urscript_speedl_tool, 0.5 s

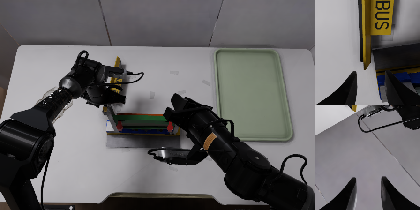R 56 557 230, -44 48 76, -79 -61 -7, 26. L -172 836 333, 0 100 -4, 98 0 -17, 30. Camera 929, 1 93 37, 100 -1 0

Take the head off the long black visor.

speedl(in_tool([0.000, -0.002, 0.000, 0.01, 0.00, 0.00]), a=5) # right
rq_move(189) # right
speedl(in_tool([0.013, -0.006, 0.000, 0.01, 0.00, -0.01]), a=5) # left
rq_move(176) # left
